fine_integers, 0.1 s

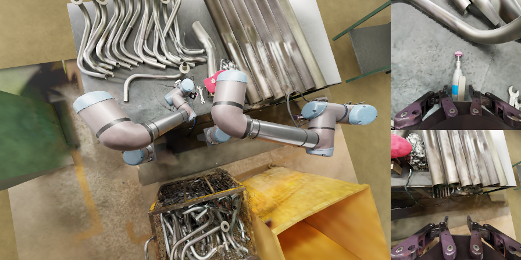R 8 -761 350, 13 -26 -96, -10 -96 25, 52. L 390 -106 29, 16 6 -98, 39 -92 0, 60. Camera 37 -23 992, 5 -12 -99, -24 -97 11
762,-76103,35042,28740,-1138,2038,5203,39023,-10556,2904,-30369,-6199,-2695,6001

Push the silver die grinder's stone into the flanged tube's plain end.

766,-76094,35019,28737,-1139,2038,5227,39075,-10375,2620,-30368,-6200,-2694,1981
